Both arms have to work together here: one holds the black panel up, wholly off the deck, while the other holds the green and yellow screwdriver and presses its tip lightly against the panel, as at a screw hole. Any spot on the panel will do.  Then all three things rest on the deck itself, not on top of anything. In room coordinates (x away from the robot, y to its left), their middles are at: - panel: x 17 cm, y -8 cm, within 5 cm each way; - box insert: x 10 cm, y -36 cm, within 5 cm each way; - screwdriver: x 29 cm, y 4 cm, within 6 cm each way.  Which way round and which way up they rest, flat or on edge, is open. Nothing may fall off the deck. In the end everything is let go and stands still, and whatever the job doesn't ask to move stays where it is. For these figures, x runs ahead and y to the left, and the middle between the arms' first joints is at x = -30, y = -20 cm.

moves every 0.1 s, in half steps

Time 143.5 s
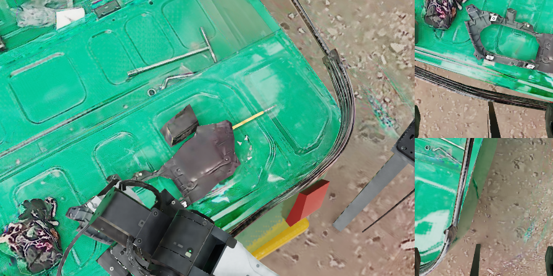C566 R586706437464587533566499575098 L472707302465589528564501576098

R467514486501486502476
R434530469501470502476
R395544450503452503488
R376552437503442503500
R365558431503436503500
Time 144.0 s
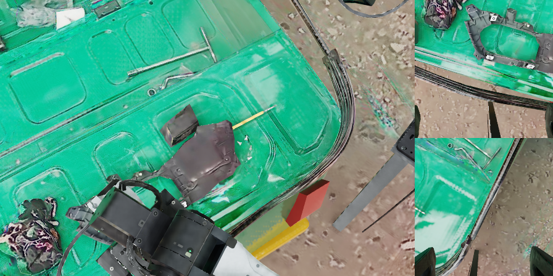C566 R571713432456586527550498587074 L472707302465589528564501576098

R363564428501432502500
R361564426500430503500
R361564423500428503500
R363564422501428504500
R362562421501426504500
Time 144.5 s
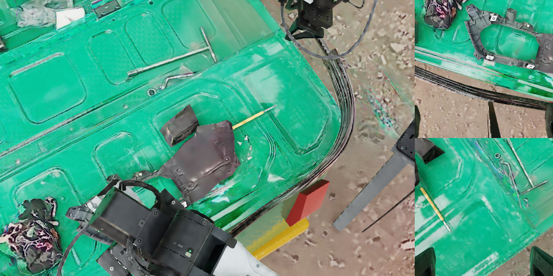C566 R540730418449586504504498600074 L472707302465589528564501576098

R360556419502424506500
R353544420503424510500
R350538420504426515500
R352538421503428516500
R356548423502434514500
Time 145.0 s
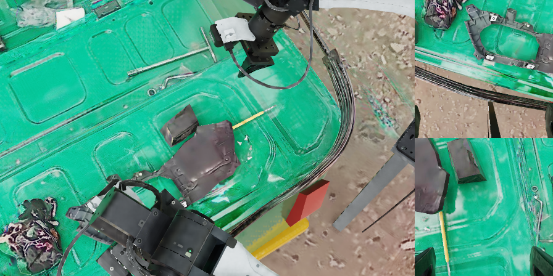C566 R515744406452586484465498594074 L472707302465589528564501577098

R359556423502440514500
R370568424499452511500
R378574428499462511500
R401566439498476510500
R420556450496484508500
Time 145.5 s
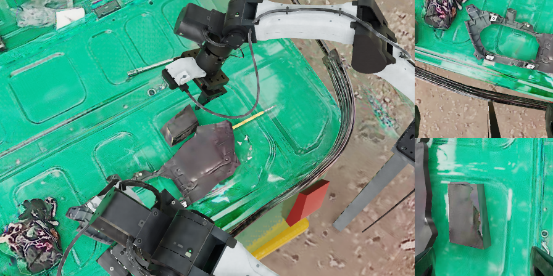C566 R488764394456585472441496580074 L472707302465589528564501577098

R450524466496490508500
R472500476496494508500
R483484483496494508500
R483482483496494508500
R483482483496494508500
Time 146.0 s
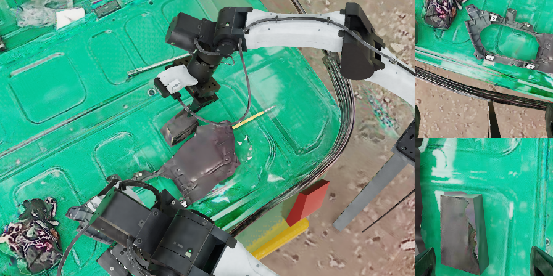C566 R484766392455585472439495579074 L472707302465589528564501577098

R486486483497494505500
R491496484497496503500
R497502487
R499504493
R499504498
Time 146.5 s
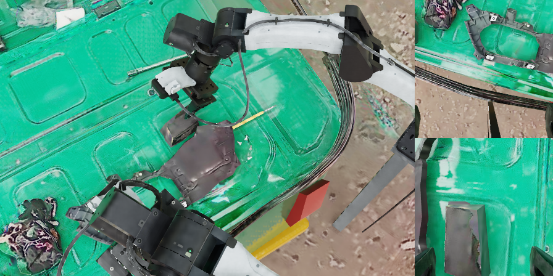C566 R483765390455584469438495578074 L472707302465589528564501577098

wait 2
R500496503
R500494503
R500496503
R500496503
R500496503
R500496503
R500496503
R504512489
R505528475501498502500
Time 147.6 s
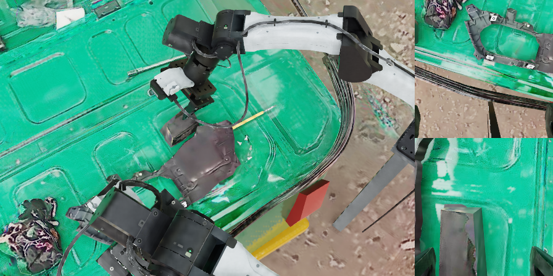C566 R482768390453583469438494578074 L472707302465589528564501577098

R511548470
R508540469
R497532479
R497540487
R499542493499504496500
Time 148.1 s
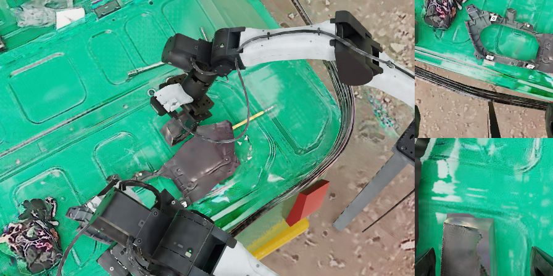C566 R480775385452582468436492576074 L472707302465589528564501577098

R505554493499504490500
R510556494500504487500
R513550494498504488500
R509532495501504492500
R510526497499504493500
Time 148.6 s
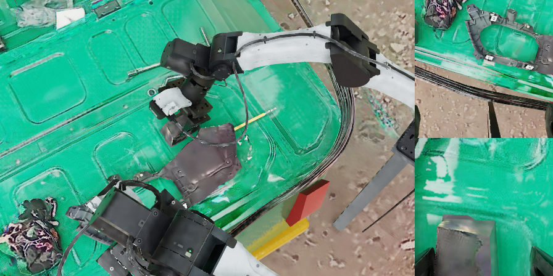C566 R479778385452582468436492576074 L472707302465589528564501577098

R512526495501504492500
R512526495499504490500
R510522497499504493500
R509518498499504493500
R507516502
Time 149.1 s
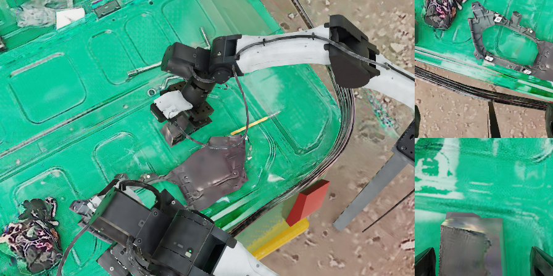C566 R481781384454583469437494577074 L472707302465589528564501577098

R501506502
hold
hold
hold
hold
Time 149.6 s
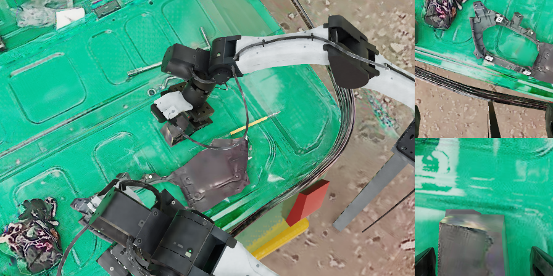C566 R481782384455584469437495578074 L472707302465589528564501577098

R497496500
R497496500
R497496500
R497494500
R497496500
R497496500500500503460
R497494500500500503460
R498496501501500502477
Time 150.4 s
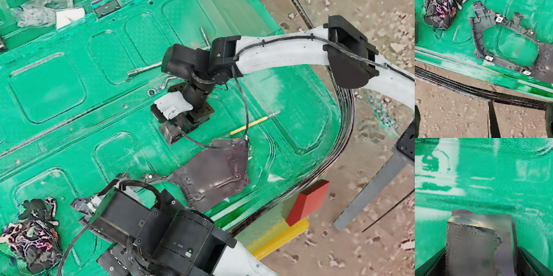C566 R481782384455584469437495578052 L472707302465589528564501577098

R498496501501500502478
R498496501501500502478
R497496500501498502478
R499496498
R499496498
R494484505
R489472512
R483458517
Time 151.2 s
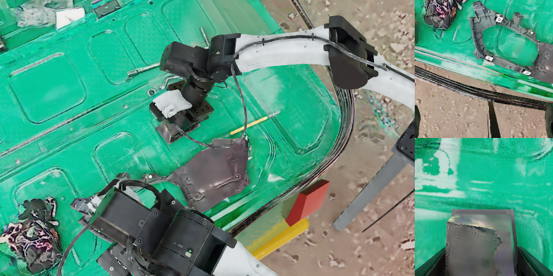C566 R481780384456584469437496578052 L472707302465589528564501577098

R483454523
R491436529
R499418533
R533418554500510506490
R565428576499520508490
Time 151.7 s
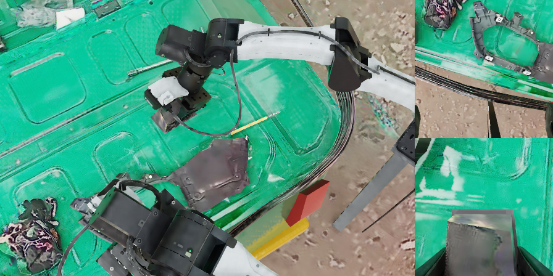C566 R481769387456584470437495578052 L472707302465589528564501577098

R617452592496530501490
R627444600497536505490
R631452599498540507490
R634472593497542503490
R636490589497542500490
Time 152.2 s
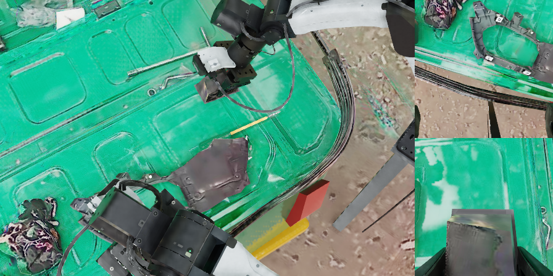C566 R507765404448583479456495589052 L472707302465589528564501577098

R635496590497542500490
R621522584498536501490
R606546575497530503490
R580568550497520500490
R558576532496512498490
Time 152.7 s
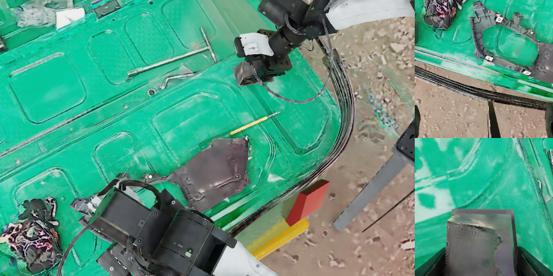C566 R527775418444582490474494597052 L472707302465589528564501577098

R536556517
R529552512
R525542505496502495490
R521528503496500495490
R515514503
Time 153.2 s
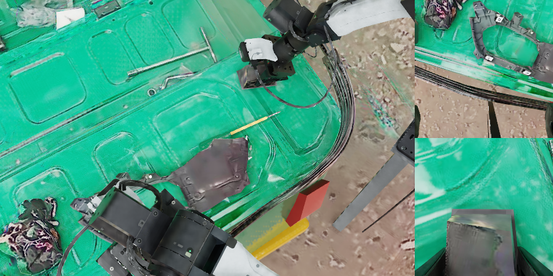C566 R529781420444582491477494597052 L472707302465589528564501577098

R514510504
R514510504
R514510504
R513508502
R508506501
R504502499
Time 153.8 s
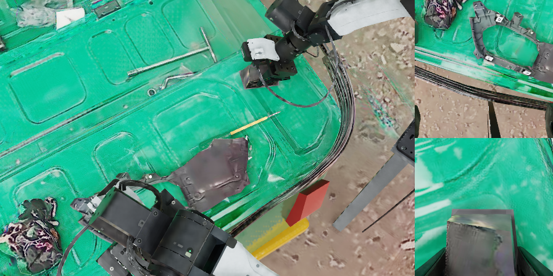C566 R531782420444582491476495597052 L472707302465589528564501577098

hold
hold
hold
R500502500499500498522
R500500500499500498522
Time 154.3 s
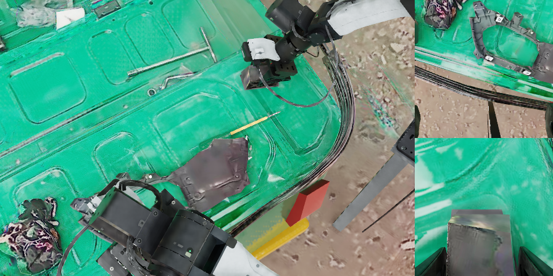C566 R531782420444582490476495597064 L472707302465589528564501577098

R500500500499500498517
hold
hold
hold
R500482503
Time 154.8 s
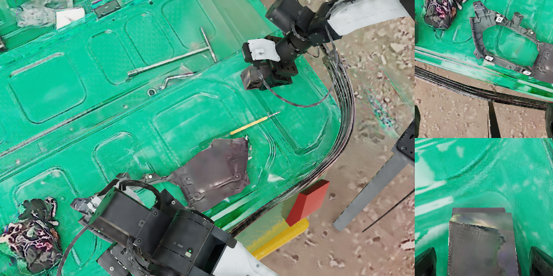C566 R531783420445583490476496597073 L472707302465589528564501577098

R503464503
R502428506
R498390510506500510500
R476354481509496516500
R459340448507492518500
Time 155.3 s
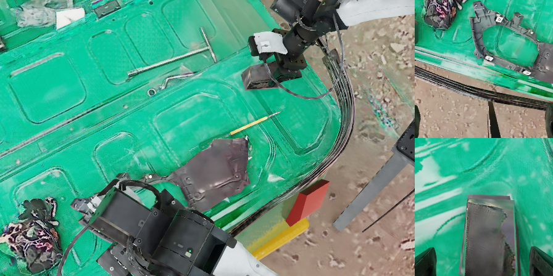C566 R536775419450586487477501597073 L472707302465589528564501577098

R434376404506490513500
R414418368503488510500
R413454354501490504500
R415472357500496500500
R418486360500498497500
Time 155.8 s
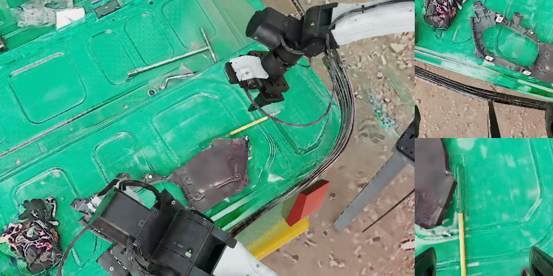C566 R519759390448583480461498592073 L472707302465589528564501577098

R418490360499500496500
R415486360500498497500
R411482358500498500500
R412488357500500500500
R415494354500500500500
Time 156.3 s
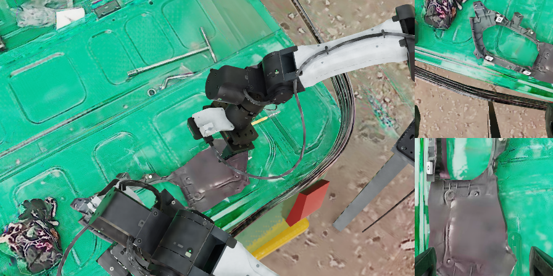C566 R502759359454585475453501588073 L472707302465589528564501577098

R421506357
R425514362500504503500
R440516386501506504500
R451516408501508504500
R470504449503510503500
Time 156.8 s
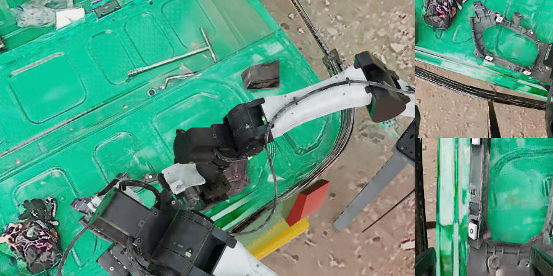C566 R490765334456586473451502587073 L472707302465589528564501577098

R481494477501510504500
R489486491501508504500
R491484492502506506500
R494488492502506506500
R496494493503506503500
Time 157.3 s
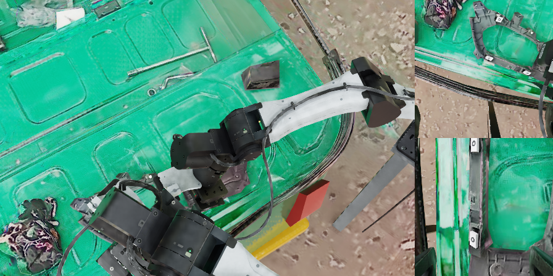C566 R488765333455585474453502588073 L472707302465589528564501577098

R498494491
R497492490
R499496493
hold
R500504500
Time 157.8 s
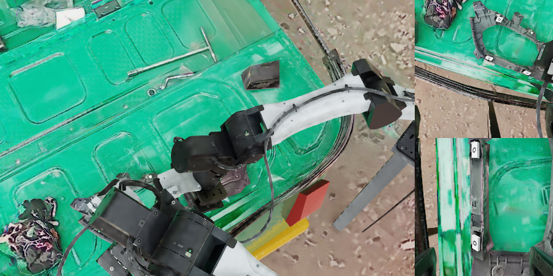C566 R488763332453585475454500589073 L472707302465589528564501577098

hold
hold
hold
hold
hold
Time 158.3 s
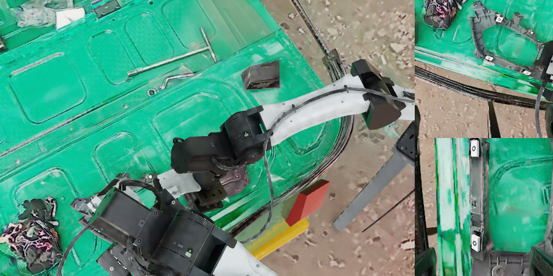C566 R488764332453585476454500589073 L472707302465589528564501577098

R496522495500498500479
R489546491500498500479
R487566488500498500490
R491580487
R494582487502496496500
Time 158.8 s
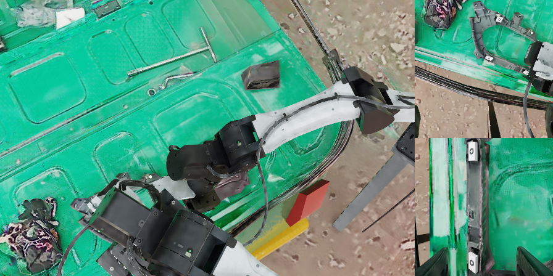C566 R484771330451583475454500589053 L472707302465589528564501577098

R497586487502496493500
R498576488502496493500
R495556488
R492518491
R491494492498498507500
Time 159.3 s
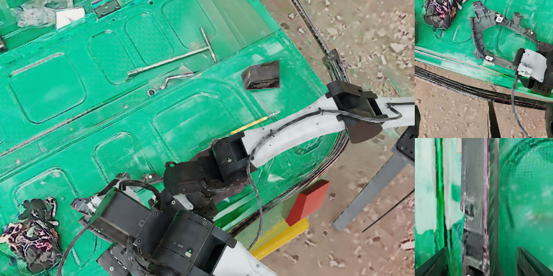C566 R484786329456586476454501589053 L472707302465589528564501577098

R491486492498498507500
R496488495
R499490496
R499490496
R499490496
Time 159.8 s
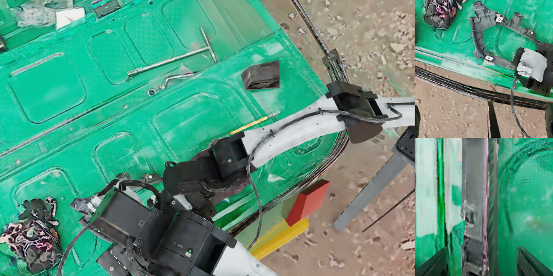C566 R483785329454585475454501589053 L472707302465589528564501577098

R500492497
R500492500
R500494500
R500494500
R500494500
R500494500
R500494500
R500494500
R500494500
R500494500
R500494500
R500494500
R500496500500500500460 L500500500500500500460
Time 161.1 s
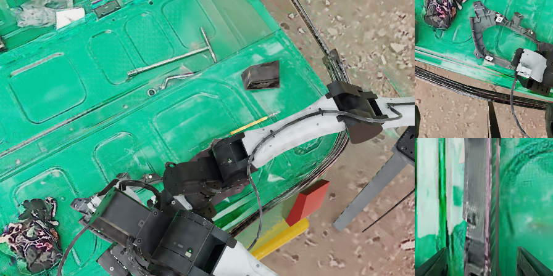C566 R483785329454585475453500588053 L472707302465589528564501577098

R500494500500500500460 L500500500500500500460
R500494500500500500469 L500500500500500500468
R500494500500500500477 L500500500500500500485
R500494500498500501477 L500500500500500500493
R498494501498500501477
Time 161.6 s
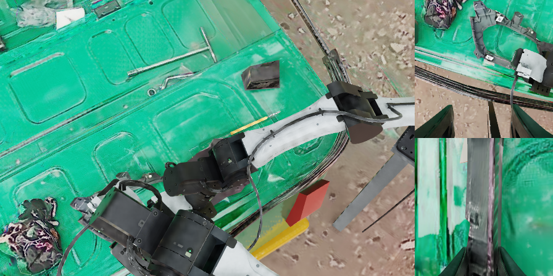C566 R483785328454585475453500588024 L472707302465589528564501577045

R500496500
R500496500
R500496500
R498496501
R498480501
R497464503
R497432505 L499510517501518502500
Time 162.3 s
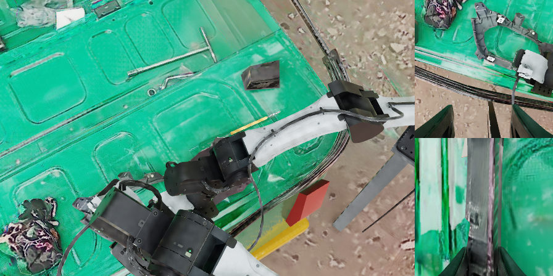C566 R486784329457587476453501588024 L472707302465589528565501576045

R491400508498502507490 L499522533504534502500
R486366533496508514490 L498536554507558502500
R488344557496516517490 L500544568507576502500
R499356595496526514490 L505550583510586502500
R510392636499538508490 L510552589511592504500
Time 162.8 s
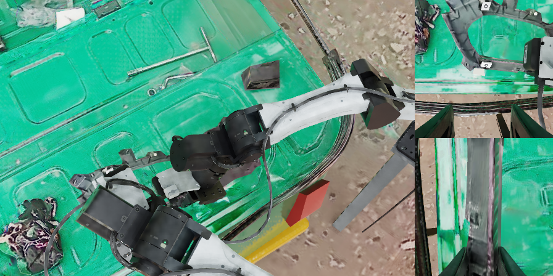C566 R488761335452584476456501590024 L470716312477588541586499551045

R520438659500546500490 L520556598511596504500
R522466665502550496490 L528558604512598505500
R524474661502550496490 L539566614512598505500
R526468657503548500490 L547572617512596505500
R524464658503548503490 L557576622511594504500
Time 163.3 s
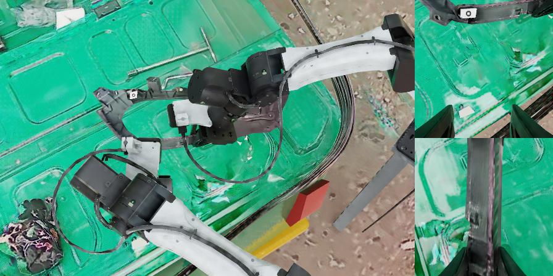C566 R494751365449585490483502599024 L474730333504586550600499495045

R527466661503548503490 L562580623511590504500
R528474663504550502490 L565582623511586504500
R529484664503550500490 L564580622511584504500
R530490658503548500490 L564576622511582504500
R530492656502546499490 L559568625515582505500
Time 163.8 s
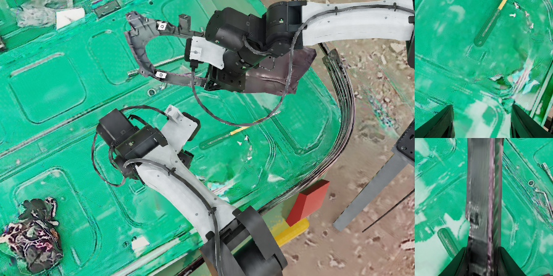C566 R501746396447585505512502599024 L487750356530586540583497444045

R526494633503540500490 L561568618518580506500
R524494611504534499490 L565570610517576504500
R516500568503522497490 L558560587514566501500
R508502538503514497490 L552548571513554500500
R504502520502510499490 L533522542513536500500
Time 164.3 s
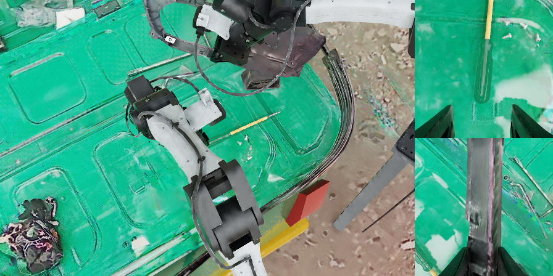C566 R504745410449585513526501597024 L497766373543586528554500416045

R503502519502508499490 L519502526512522498500
R503502519502508499490 L511490517510512497500
R503502519502508499490 L509490516510508497500
R501500517503508500490 L509494513507506496500
R500500516503506500490 L510494512506506495500
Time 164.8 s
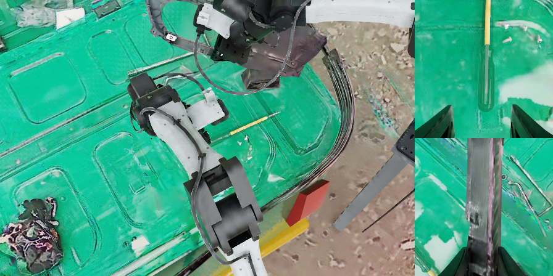C566 R504745411449585514528501596024 L498766374544585527549502413045

R501500510 L508494512505504496500
R500500506 L508498506
L507500502
L504500502
hold
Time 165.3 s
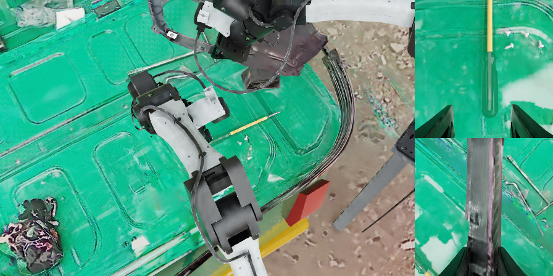C566 R504745412450585516529500596024 L499766376546584529547504412045

hold
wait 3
L510518499500502500500
L520538499500504500500
L524558498
L528568492
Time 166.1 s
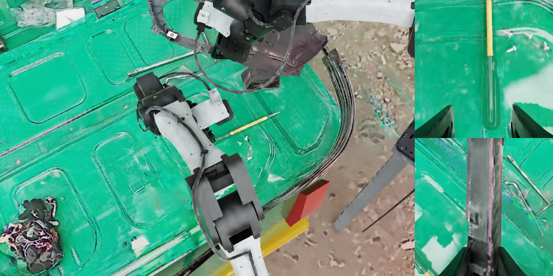C566 R504745412450585516529500596024 L501770377546584529545506411045

L522570495
L520572493493498498500
L518562493493498498500
L516552491492496496500
L508534491493496498500
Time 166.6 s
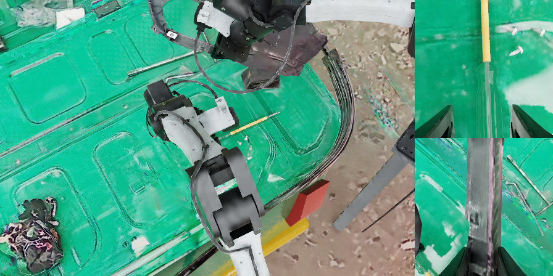C566 R504745412449585516529500596024 L504780378547584528544506410045

L504522489495496497500
L504516489496496498500
L502516490496496498500
L502514487496496498500
L502512490496496498500
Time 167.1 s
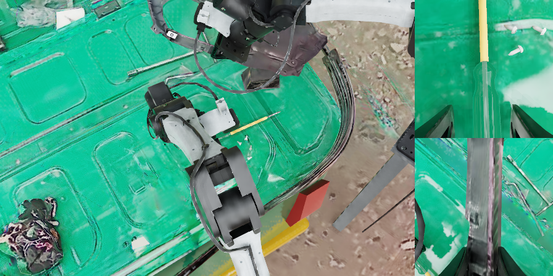C566 R504745412449585516529500596024 L505782378547584528544504410045

L501510492
L499504496
L499504496
L498504494
L496504493
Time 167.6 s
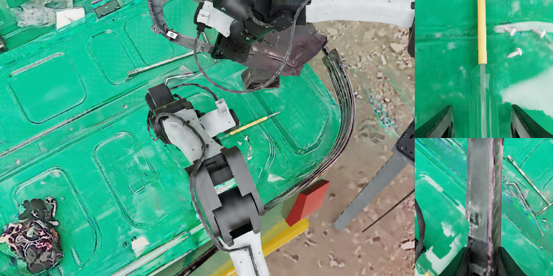C566 R504745412449585516529500596024 L505782378548583528545504411045

L496504493
L496504493
L496504493
L498504494
L496504495
L496504495
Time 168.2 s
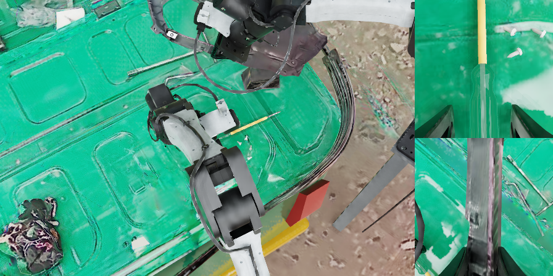C566 R504745412449585516529500596024 L505782378548583529545505411045

L496504495497500503460
L497502497498500501460
L499502498498500501480
L499502498498500501481
L499500498498500501481
L499500498498500501482
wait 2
L493482498
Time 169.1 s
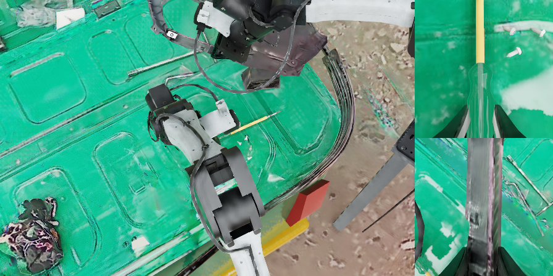C566 R504745412449585516529500596024 L505782377548583528545503411019

L489464493
L478426495
L467388502511498504490
L445352500523490512490
L428324493532480520490
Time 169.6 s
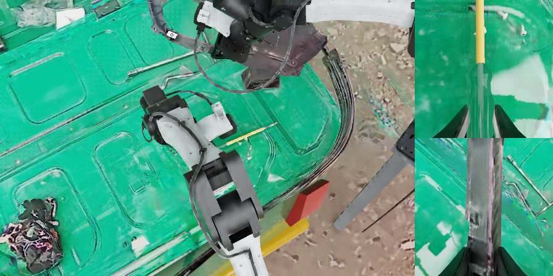C566 R504745412449585516529500596024 L501775368545588518549493413019

L421316472533470530490
L425332448528462534490
L427358433522456532490
L425372430519452531490
R501512470512494495490 L420376434519450534490
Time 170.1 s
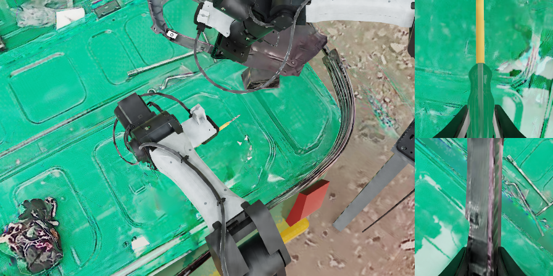C566 R504745413449585516529500596024 L486749353516593532569513429019

R500522442525488492490 L419374435515450537490
R508540407544480487490 L417382445511450538490
R513548376555474482490 L415390449505450537490
R515552369561472482490 L412402464500452537490
R513552379565476484490 L410400477498454541490
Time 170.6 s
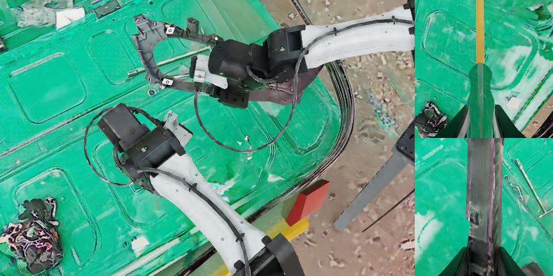C566 R503752390450582527513476596024 L470735340484595526583527451019

R507576400556486486490 L421412491500462537490
R500606411548492485490 L432434500499468530490
R501620436534500484490 L456460506501480517490
R501608455524504488490 L475470514506490510490
R504572473516502491490 L482456528519496510490
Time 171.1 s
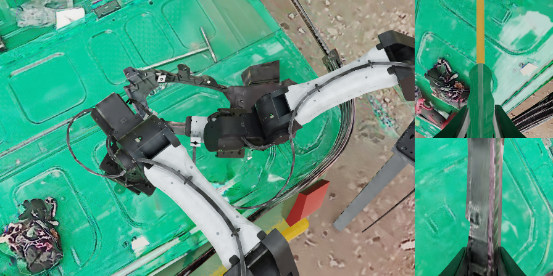C566 R502766374451577541507456590024 L461732334468594509586533460020

R504546480510498494490 L489446533525498508490
R505528485508498494490 L495448538528502505490
R507520489506498495490 L497454537525504505490
R506520492506498495490 L502468527520504502490
R506520492506498495490 L504476515513504500490
